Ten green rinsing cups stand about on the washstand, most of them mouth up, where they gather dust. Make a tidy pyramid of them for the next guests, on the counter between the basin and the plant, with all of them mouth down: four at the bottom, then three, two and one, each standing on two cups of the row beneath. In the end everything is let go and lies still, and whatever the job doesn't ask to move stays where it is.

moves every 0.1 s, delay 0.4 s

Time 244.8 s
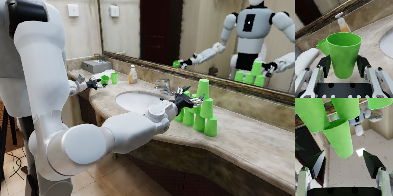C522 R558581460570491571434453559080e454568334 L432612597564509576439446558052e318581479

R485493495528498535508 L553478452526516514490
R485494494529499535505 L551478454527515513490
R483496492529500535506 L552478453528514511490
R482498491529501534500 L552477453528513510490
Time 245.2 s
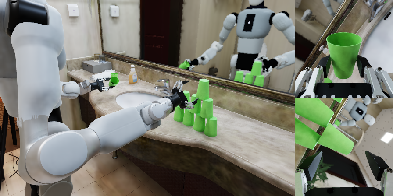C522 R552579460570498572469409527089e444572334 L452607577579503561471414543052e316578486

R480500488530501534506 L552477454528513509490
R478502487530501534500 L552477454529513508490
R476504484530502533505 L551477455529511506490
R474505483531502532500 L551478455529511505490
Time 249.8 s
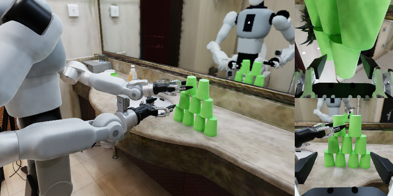C522 R521581442569498572572501431102e402565329 L561578481596483476476499403074e399571509

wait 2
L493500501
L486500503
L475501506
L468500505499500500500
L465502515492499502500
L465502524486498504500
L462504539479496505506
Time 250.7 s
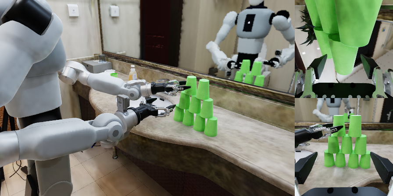C522 R521581442569498572572501431102e402565329 L556578483596483476476499403074e393572511

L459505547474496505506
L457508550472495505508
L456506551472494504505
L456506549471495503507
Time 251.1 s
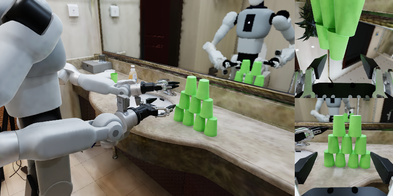C522 R521581442569498572572501431102e402565329 L542580494597485483480480404075e378575516

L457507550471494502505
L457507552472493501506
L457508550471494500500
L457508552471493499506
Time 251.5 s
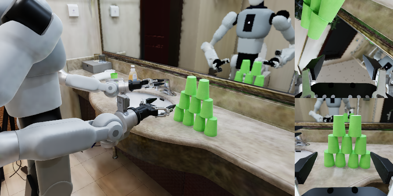C522 R521581442569498572572501431102e402565329 L524585516599488496490441420084e359576518

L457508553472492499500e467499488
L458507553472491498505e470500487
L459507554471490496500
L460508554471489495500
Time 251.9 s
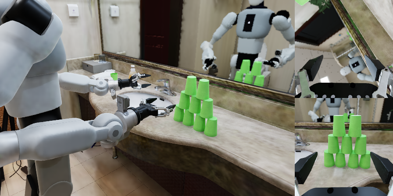C522 R521581442569498572572501431102e402565329 L507590539599491511498412452090e343575516

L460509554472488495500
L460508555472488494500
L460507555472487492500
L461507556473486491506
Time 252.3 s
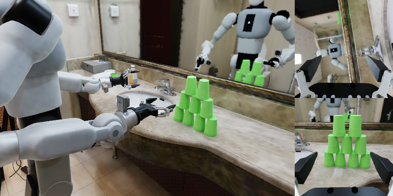C522 R521581442569498572572501431102e402565329 L491594561596496528497400493095e332575512

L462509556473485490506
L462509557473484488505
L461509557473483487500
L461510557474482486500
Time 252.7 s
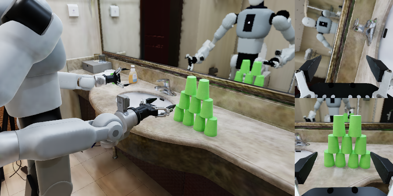C522 R521581442569498572572501431102e402565329 L475598584589502546485407533096e328576508

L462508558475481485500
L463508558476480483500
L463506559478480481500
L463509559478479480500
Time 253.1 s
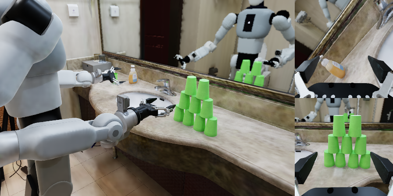C522 R521581442569498572572501431102e402565329 L460602608576509564458431559101e330579503

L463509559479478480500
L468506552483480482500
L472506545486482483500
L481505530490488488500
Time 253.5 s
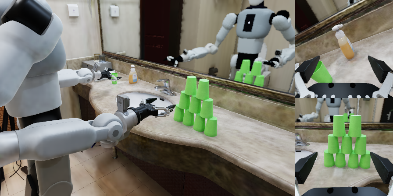C522 R521581442569498572572501431102e402565329 L446605631559517579427468561101e341583502

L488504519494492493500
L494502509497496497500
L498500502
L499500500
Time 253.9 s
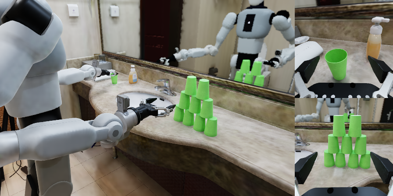C522 R521581442569498572572501431102e402565329 L436607649543522587411497545101e354584504

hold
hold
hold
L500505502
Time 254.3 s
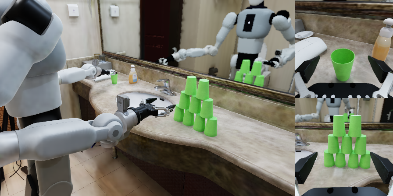C522 R521581442569498572572501431102e402565329 L434608652541524588409501542101e357584505

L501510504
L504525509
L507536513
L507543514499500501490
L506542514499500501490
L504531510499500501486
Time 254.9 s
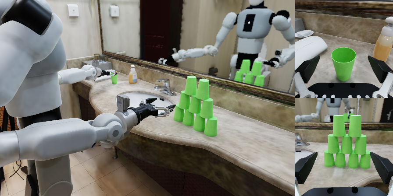C522 R521581442569498572572501431102e402565329 L435611654541522588409501542101e359583507

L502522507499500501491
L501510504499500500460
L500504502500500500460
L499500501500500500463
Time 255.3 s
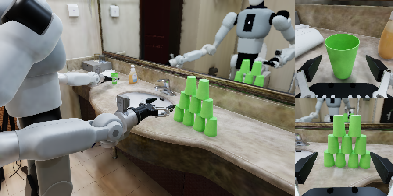C522 R521581442569498572572501431102e402565329 L437625659541523588409501542090e365580512

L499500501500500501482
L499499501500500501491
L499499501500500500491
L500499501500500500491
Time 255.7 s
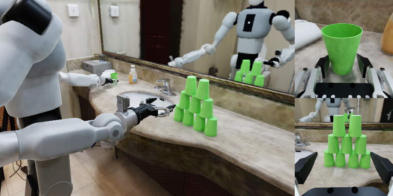C522 R521581442569498572572501431102e402565329 L438628659541523588409501542049e368579514

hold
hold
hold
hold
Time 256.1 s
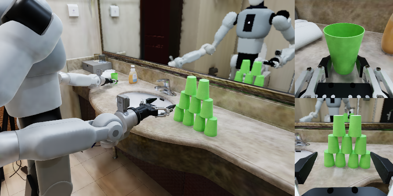C522 R521581442569498572572501431102e402565329 L438628660541524588409501542048e367579514

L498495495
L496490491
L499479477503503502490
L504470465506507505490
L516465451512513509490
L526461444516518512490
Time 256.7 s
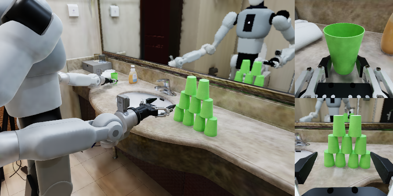C522 R521581442569498572572501431102e402565329 L437626658541524588409501542048e364580511

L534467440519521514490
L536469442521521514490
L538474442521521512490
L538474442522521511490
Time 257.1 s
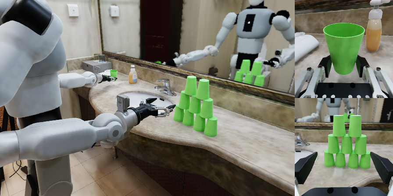C522 R521581442569498572572501431102e402565329 L441615640552518583418483555048e351584503

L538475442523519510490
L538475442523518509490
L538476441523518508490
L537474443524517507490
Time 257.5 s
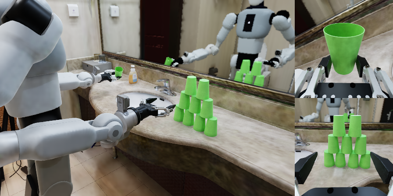C522 R521581442569498572572501431102e402565329 L456603617573505568443450565048e337583499

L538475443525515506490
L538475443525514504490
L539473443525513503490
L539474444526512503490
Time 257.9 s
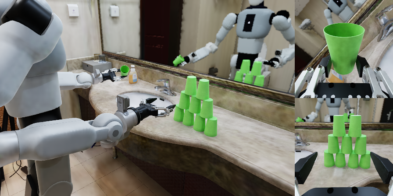C522 R521581442569498572572501431102e402565329 L471593594588495548466423554048e331580502

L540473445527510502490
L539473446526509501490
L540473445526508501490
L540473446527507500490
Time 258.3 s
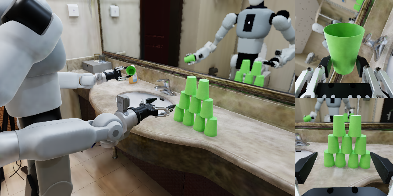C522 R521581442569498572572501431102e402565329 L486584570595486527479406525048e333579506

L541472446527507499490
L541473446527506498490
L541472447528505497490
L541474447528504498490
